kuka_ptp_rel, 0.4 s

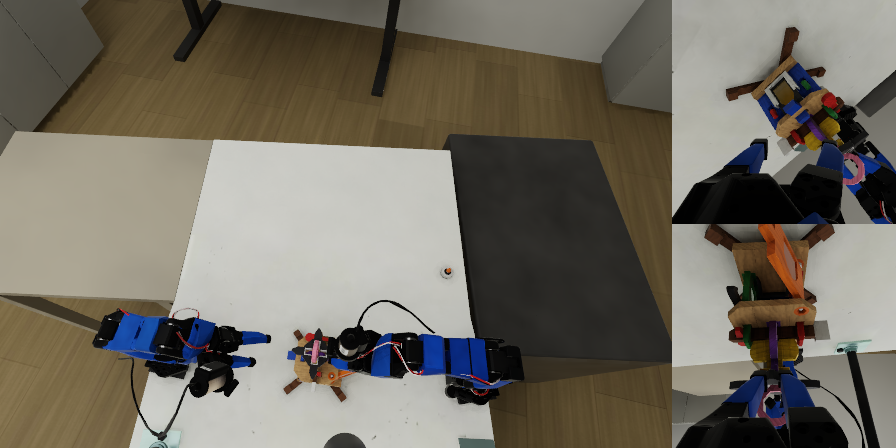R joints 12 -11 4 52 89, -7 -27 158, 0 71 -70, -100 5 5, 13. L joints -3 -66 47 61 50, -6 122 144, -4 -73 -68, 71 -51 49, 45. Camera -90 -19 824, 47 2 -88, 8 -100 2

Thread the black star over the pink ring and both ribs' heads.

R: PTP_REL {A1 0.01, A2 -1.15, A3 2.83, A4 -3.62, A5 0.34}
R: GRIP(0.0)
L: GRIP(46.0)
